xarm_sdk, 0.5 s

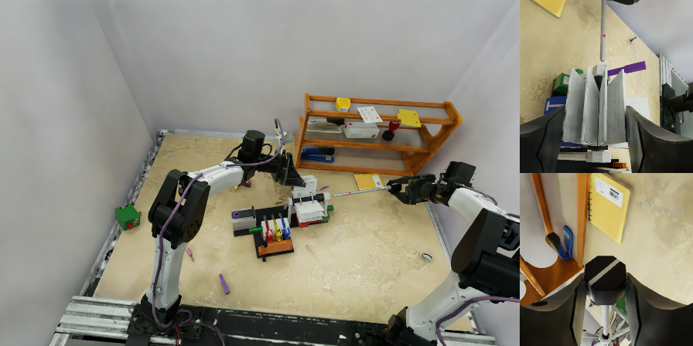R 457 -388 109, 68 18 -71, -68 -18 -71, 38. L 417 -45 162, 8 -97 -21, -76 -20 62, 59. Camera -83 53 819, 62 4 -79, 8 -100 2
right.set_servo_cartesian([456.9, -388.1, 108.8, -134.9, -0.1, -75.0])
right.set_gripper_position(366)
left.set_servo_cartesian([417.0, -45.1, 161.9, 108.6, -48.8, -9.3])
left.set_gripper_position(571)

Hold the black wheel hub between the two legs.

right.set_servo_cartesian([455.0, -381.9, 109.0, -134.9, 0.0, -75.3])
right.set_gripper_position(226)
left.set_servo_cartesian([416.9, -45.0, 166.1, 108.6, -49.6, -9.3])
left.set_gripper_position(435)
